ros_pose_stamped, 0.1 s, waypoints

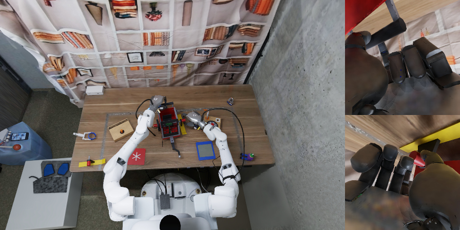R 665 -115 49, 28 43 -86, -92 -13 -36, 20, tips -46 -144 237, -46 -176 237, -11 -127 173, 11 -126 167, 23 -134 140. L 727 21 188, 28 -22 -93, 96 13 26, 16, tips -68 151 218, -69 178 220, -32 149 128, -13 151 125, 2 166 111. Camera -94 9 1419, 51 -2 -86, -4 -100 0
right_pose: {position: {x: 0.6648, y: -0.1146, z: 0.0491}, orientation: {x: -0.752, y: 0.605, z: 0.027, w: 0.262}}
right_gripper: {position: 0.0198}
right_thumb: {thumb_x: -0.0456, thumb_y: -0.1445, thumb_z: 0.2372}
right_index: {index_x: -0.0455, index_y: -0.1756, index_z: 0.2373}
right_middle: {middle_x: -0.0108, middle_y: -0.1274, middle_z: 0.1726}
right_ring: {ring_x: 0.0108, ring_y: -0.1264, ring_z: 0.1665}
right_little: {little_x: 0.0228, little_y: -0.1340, little_z: 0.1397}
left_pose: {position: {x: 0.7272, y: 0.0211, z: 0.1881}, orientation: {x: 0.660, y: 0.728, z: 0.012, w: 0.184}}
left_gripper: {position: 0.0164}
left_thumb: {thumb_x: -0.0683, thumb_y: 0.1513, thumb_z: 0.2182}
left_index: {index_x: -0.0690, index_y: 0.1783, index_z: 0.2199}
left_middle: {middle_x: -0.0323, middle_y: 0.1485, middle_z: 0.1276}
left_ring: {ring_x: -0.0130, ring_y: 0.1506, ring_z: 0.1252}
left_little: {little_x: 0.0020, little_y: 0.1655, little_z: 0.1112}

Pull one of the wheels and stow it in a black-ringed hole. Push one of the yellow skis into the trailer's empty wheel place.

right_pose: {position: {x: 0.6635, y: -0.1088, z: 0.0492}, orientation: {x: -0.752, y: 0.604, z: 0.028, w: 0.263}}
right_gripper: {position: 0.0000}
right_thumb: {thumb_x: -0.0460, thumb_y: -0.1440, thumb_z: 0.2374}
right_index: {index_x: -0.0454, index_y: -0.1754, index_z: 0.2373}
right_middle: {middle_x: -0.0108, middle_y: -0.1274, middle_z: 0.1725}
left_pose: {position: {x: 0.7270, y: 0.0208, z: 0.1885}, orientation: {x: 0.661, y: 0.728, z: 0.013, w: 0.181}}
left_gripper: {position: 0.0000}
left_thumb: {thumb_x: -0.0679, thumb_y: 0.1512, thumb_z: 0.2183}
left_index: {index_x: -0.0688, index_y: 0.1781, index_z: 0.2198}
left_little: {little_x: 0.0020, little_y: 0.1656, little_z: 0.1112}
